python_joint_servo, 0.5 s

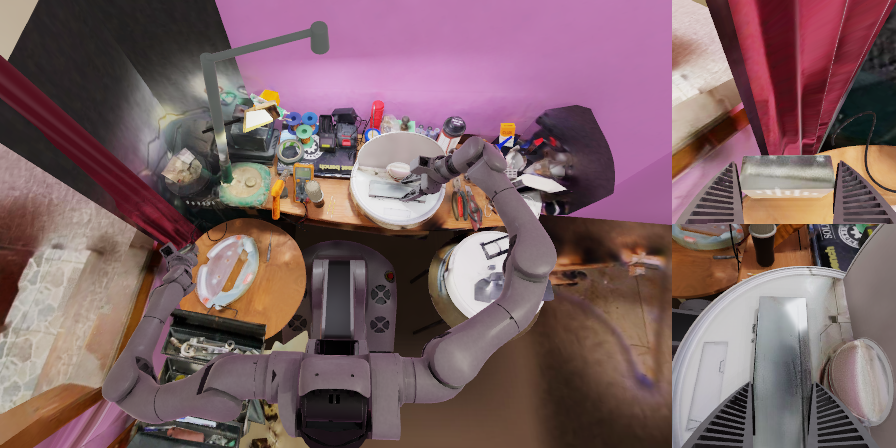R joints 9 -56 -103 -73 37 -15 69, 599 -230 287, 8 46 -88, 99 -11 3, 58. L joints 123 67 -12 -98 -98 16 38, 418 626 59, 50 37 -78, 61 -79 1, 100. Camera 41 -7 1407, 36 1 -93, 2 -100 -1
right.servo_j([0.154, -0.978, -1.791, -1.282, 0.643, -0.259, 1.201])
right.gripper.move(0.058)
left.servo_j([2.154, 1.164, -0.212, -1.711, -1.718, 0.281, 0.661])
left.gripper.move(0.100)

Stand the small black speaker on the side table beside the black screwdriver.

right.servo_j([0.182, -0.974, -1.843, -1.279, 0.677, -0.244, 1.186])
right.gripper.move(0.018)
left.servo_j([2.341, 1.165, -0.478, -1.846, -1.789, 0.357, 0.751])
left.gripper.move(0.060)
